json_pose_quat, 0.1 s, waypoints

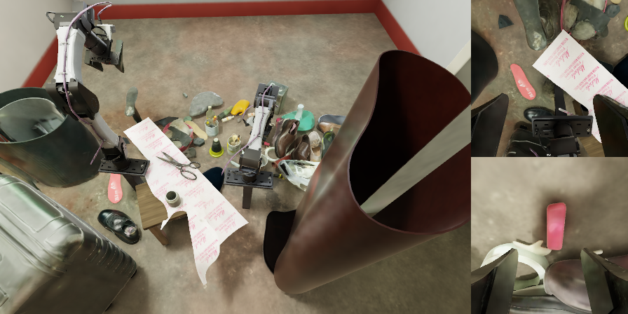R 419 -350 54, 3 14 -99, 94 -34 -2, 63. L 281 320 614, 47 -1 -88, -1 -100 1, 87. Camera -515 -279 1264, 54 6 -84, 11 -99 0
{"right": {"position": [0.419, -0.350, 0.054], "rotation": [0.049, -0.817, -0.572, -0.053], "gripper": 0.063}, "left": {"position": [0.281, 0.320, 0.614], "rotation": [0.005, 0.970, -0.005, 0.244], "gripper": 0.087}}

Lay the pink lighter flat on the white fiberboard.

{"right": {"position": [0.424, -0.346, 0.054], "rotation": [0.053, -0.807, -0.584, -0.067], "gripper": 0.061}}
